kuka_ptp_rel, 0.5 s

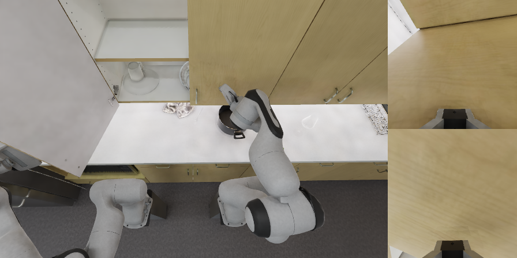R joints 6 -37 0 -150 122 145 -19, 467 -199 505, 81 59 -3, 23 -37 -90, 0. L joints 1 -69 57 -129 -26 80 40, 131 541 570, 56 -80 -22, 9 -21 97, 0. Camera -160 -46 1230, 48 -1 -88, -1 -100 1

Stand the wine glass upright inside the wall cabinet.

R: PTP_REL {A1 -4.03, A2 -7.02, A3 0.61, A4 -6.08, A5 -1.39, A6 7.51, A7 -3.62}
